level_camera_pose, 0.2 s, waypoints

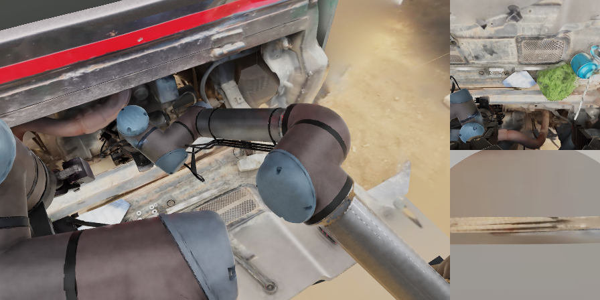R -285 895 737, -21 91 36, -88 -1 -47, 68. L -263 438 288, -27 85 45, -87 0 -50, 88. Camera 880, 0 76 65, 100 0 0
R429724434479591536412499453068 L434610322473585545413500450088

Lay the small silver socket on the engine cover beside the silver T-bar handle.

R429725434480591536412499453068
